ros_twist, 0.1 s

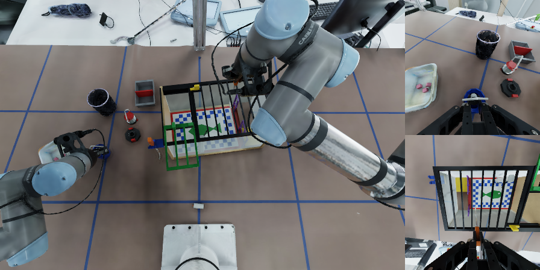R 576 -135 283, 31 4 -95, -12 99 0, 12. L 398 401 60, 48 18 -86, 35 -94 0, 18. Camera 186 -8 796, 35 -2 -94, -1 -100 1

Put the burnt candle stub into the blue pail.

right_twist: {linear: {x: 0.000, y: 0.000, z: 0.000}, angular: {x: 0.00, y: 0.00, z: 0.00}}
right_gripper: {position: 0.000}
left_twist: {linear: {x: 0.003, y: 0.002, z: -0.009}, angular: {x: 0.00, y: 0.00, z: 0.00}}
left_gripper: {position: 0.003}
